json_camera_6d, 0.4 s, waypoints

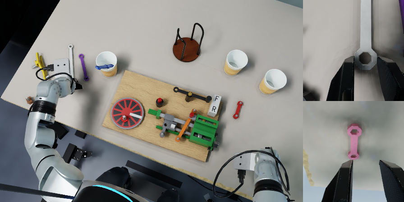R 352 211 863, 33 36 87, 19 -93 31, 26. L -286 -68 1009, -7 -19 98, 99 -13 5, 23. Camera 944, 0 -33 -94
{"right": {"position": [0.352, 0.211, 0.863], "rotation": [-0.924, -0.059, 0.379, 0.188, -0.931, 0.314], "gripper": 0.026}, "left": {"position": [-0.286, -0.068, 1.009], "rotation": [-0.117, -0.974, -0.195, 0.991, -0.128, 0.046], "gripper": 0.023}}

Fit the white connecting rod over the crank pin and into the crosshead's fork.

{"right": {"position": [0.356, 0.223, 0.863], "rotation": [-0.916, -0.076, 0.394, 0.211, -0.926, 0.312], "gripper": 0.027}, "left": {"position": [-0.249, -0.082, 0.889], "rotation": [0.254, -0.946, -0.202, 0.956, 0.277, -0.096], "gripper": 0.000}}
